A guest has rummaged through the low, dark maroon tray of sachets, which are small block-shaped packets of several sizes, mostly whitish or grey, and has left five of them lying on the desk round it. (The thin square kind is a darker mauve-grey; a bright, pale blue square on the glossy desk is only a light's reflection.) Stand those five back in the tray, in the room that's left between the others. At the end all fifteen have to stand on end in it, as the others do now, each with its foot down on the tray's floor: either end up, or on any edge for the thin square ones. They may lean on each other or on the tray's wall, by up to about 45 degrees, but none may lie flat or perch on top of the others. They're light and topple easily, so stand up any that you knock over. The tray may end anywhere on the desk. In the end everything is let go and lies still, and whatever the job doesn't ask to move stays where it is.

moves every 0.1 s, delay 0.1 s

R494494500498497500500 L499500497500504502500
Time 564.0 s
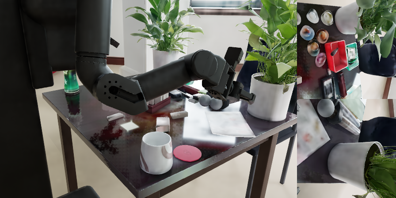C522 R580588471553558562578497437107e472553407 L462562589575561526535497406107e364546524

R488488499497494501500 L498501494501508504500
R477478498493487501500 L496501490502514507500
R469473498490483501500e517483456 L496502486502519510500
R460471497488478501500e523476449 L494503484503523512500
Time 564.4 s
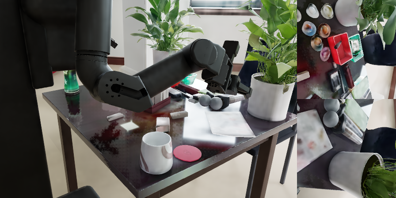C522 R570579471538566565589494454107e478548396 L461562583572568510512501401107e358538535

R453473497486474502500 L494503482503526513500
R450477497485473503500 L493505482503526513500
R450481497485473503500 L493504482504526513500
R450486496486473503500 L492506482504526514500
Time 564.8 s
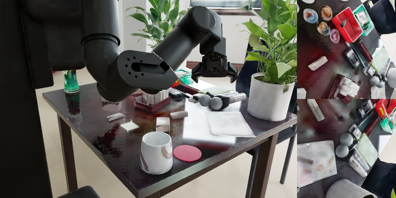C522 R552570470514578561599493487107e487538381 L459563577561579491479505402107e353526551

R450489496486473502500 L492506482503526514500
R453492495486475502500 L493506483503524512500
R456494496487476502500 L494506485503522511500
R468496498491482502500 L495506489502516509500
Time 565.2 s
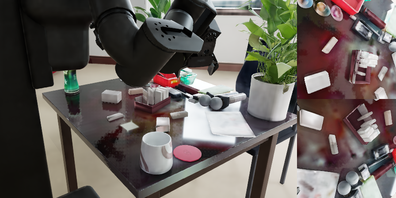C522 R533567468491588546597497523107e499525373 L457565569541588476446502416107e354512565

R478497498494488501500 L496504493502511506500
R489498499497494500500 L498502496501506503500
R496499500
hold
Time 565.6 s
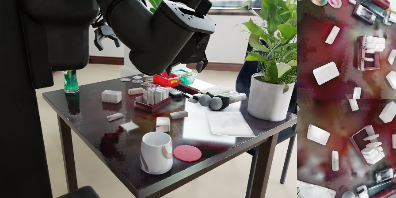C522 R527566468486590540594500534107e504520372 L456566567534591474438501421107e357507571

hold
hold
R499501502499495499500
R499502505498491497500
R499504509497484494495
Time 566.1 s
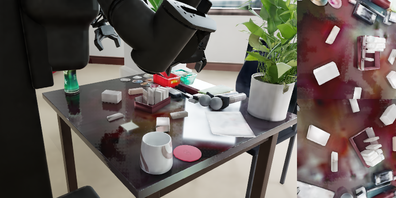C522 R527566469485591538592498540107e507518373 L456566567533591474438500422107e357506571

R498505512496478492495
R498508514495474491481
R498509516495471490483
R497511516495470489473
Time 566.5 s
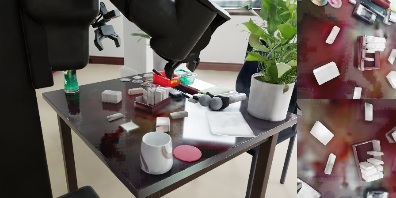C522 R526570475486596525567490574086e516515379 L456566567533591474438500422107e357506571

R497513517495471489482
R496516518496471490473
R496517519496471491482
R497520518495471491484
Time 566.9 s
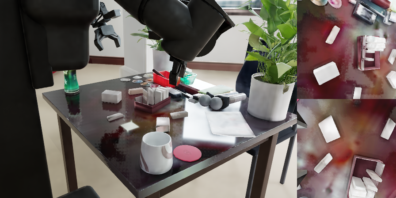C522 R524576481492599514528489595057e521519389 L456566567533591474438500422107e357506571

R497522519495471490492
R497526518495471490500
R496529518496471490500
R496532517496474491500
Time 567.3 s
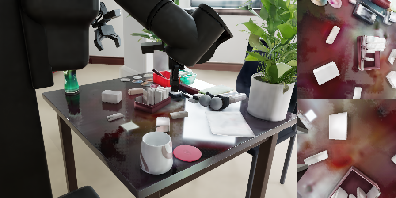C522 R523587488503600506485495599051e524524399 L456566567533591474438500422107e357506571

R496533516496476492500
R497528512497483494500e505504522
R498523507498490497500e504502515
R500512503499496499500
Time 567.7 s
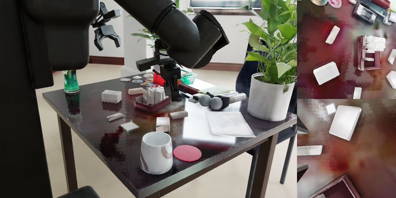C522 R522597492510599504465500594051e525526406 L456566567533591474438500422107e357506571

R500504501
hold
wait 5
R499511501500499500494
R499521502500499500494
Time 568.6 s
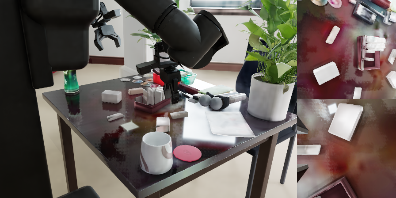C522 R523600493510599504464499593048e525527408 L456566567533591474438500422107e357506571

R498531499500500500492
R498536498500500500495
R498532496
R497524497
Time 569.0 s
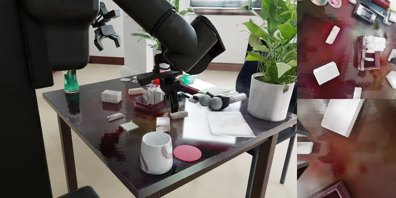C522 R523611493510599505464499593042e523530410 L456566567533591474438500422107e357506571

R498516498
R498511498
R499506498499500500475
R498503499499500500475
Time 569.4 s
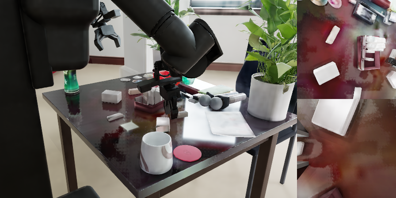C522 R523615493510599505464499593034e522531411 L456566567533591474438500422107e357506571

R498502499499499500482
R499501499500499500494
R499501499500500500495
R499501498
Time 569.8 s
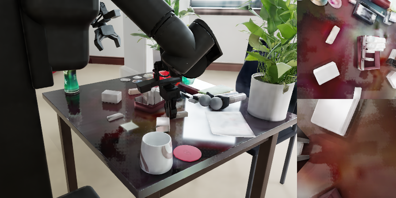C522 R523615493510599504464499593021e522531411 L456566567533591474438500422107e357506571

R499501498500500500506
R499501498
R499501498
R499501498
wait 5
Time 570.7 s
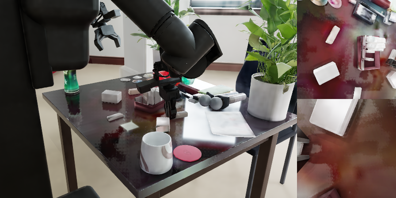C522 R522615492510599504464500593021e522531409 L456566567533591474438500422107e357506571

R500491501
R500481501501501500500
R499467509512505500500
R498458515522509499500
R494460515527511502500
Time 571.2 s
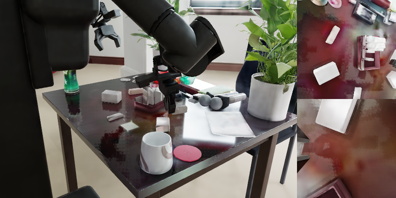C522 R521605495511598518470486594021e521528403 L456566567533591474438500422107e357506571

R490465516530512505500
R491470515530513507500
R489474515530512510500
R490477515529512513500
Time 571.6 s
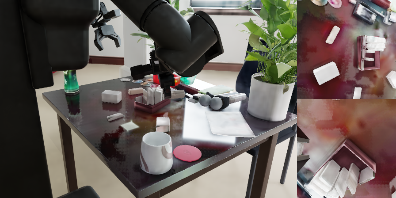C522 R516591503507578562493439579021e516524387 L456566567533591474438500422107e357506571

R491479514528512514500
R492480514527512516500
R491482513526511517500
R494484513525511518500
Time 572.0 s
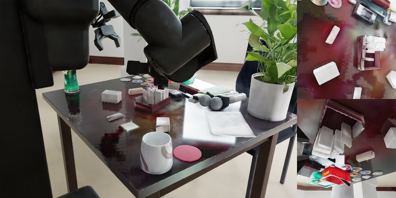C522 R512583509503549587522415547021e509525381 L456566567533591474438500422107e357506571

R492486514524511520500e478517498
R492487515523512522500e476522502
R492487514522512523500
R493488514521513524500
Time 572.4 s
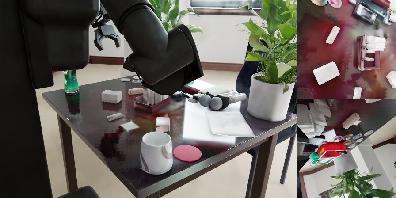C522 R507577515508519598555417512021e501532382 L456566567533591474438500422107e357506571

R494489514520514524500
R493491513518514525500
R493492513517515526500
R493492513516517526500
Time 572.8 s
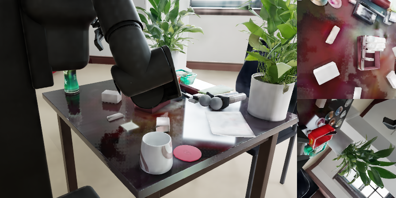C522 R504573520526500597580444479021e489541387 L456566567533591474438500422107e357506571

R493493512514517526500
R493495511512518526500
R493496510511520526500e448517520
R493499509508520524500e447514521
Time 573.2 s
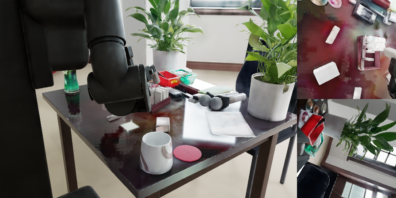C522 R501572523547497588585476453021e475547393 L456566567533591474438500422107e357506571

R495502507505520522500
R498506505503514515500
R499509504502509510500
R502508501500505505500
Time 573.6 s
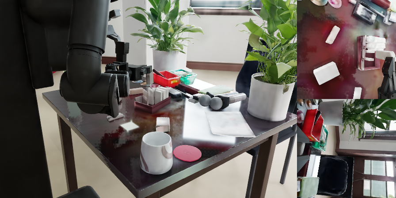C522 R499575525564507577577498436021e461551399 L456566567533591474438500422107e357506571

R503501501
R504499501e505501501
R504498501e505501501
R503498501
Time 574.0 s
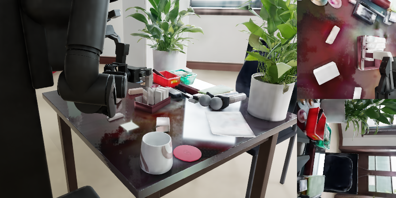C522 R499575525565508576576499435021e460551400 L456566567533591474438500422107e357506571

R502499500
R502499500
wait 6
R498503500
R497505500499500501500
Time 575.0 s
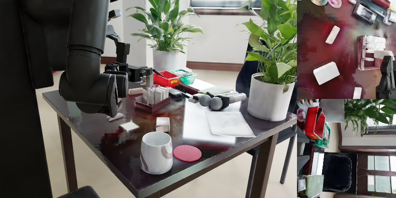C522 R500575525565508575576499435021e461551400 L456566567533591474438500422107e357506571

R497510500
R499511501
R499513501e508502505
R500512501e510503505
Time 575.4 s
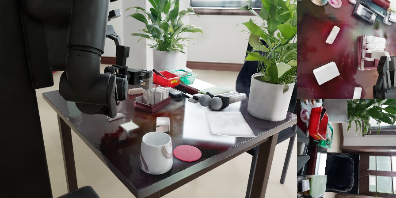C522 R499579525566509575575500434021e461552401 L456566567533591474438500422107e357506571

R499517501
R499521501
R499523502
R498521503
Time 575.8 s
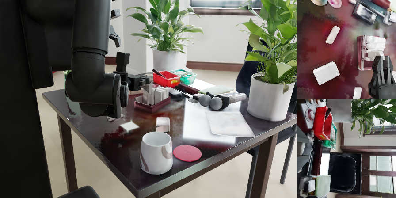C522 R499587525565509575576499435021e463553404 L456566567533591474438500422107e357506571

R498518503
R497515503e509503510
R498510502e511502507
R499506502
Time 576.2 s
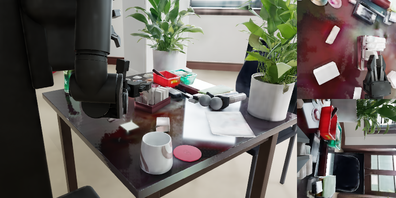C522 R498593526565509575575499434021e464554408 L456566567533591474438500422107e357506571

R500503500
hold
hold
hold
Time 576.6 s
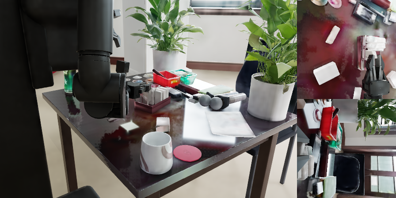C522 R499593526565509575576499435021e466554408 L456566567533591474438500422107e357506571

R499500500500500501514
R499500500500500501511
R499500500500500500507
hold
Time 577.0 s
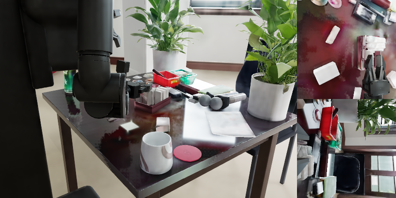C522 R499593526565509575576499435031e466554408 L456566567533591474438500422107e357506571

hold
hold
R500491501 L502501499501504500500
R500482501 L503502498503509500500
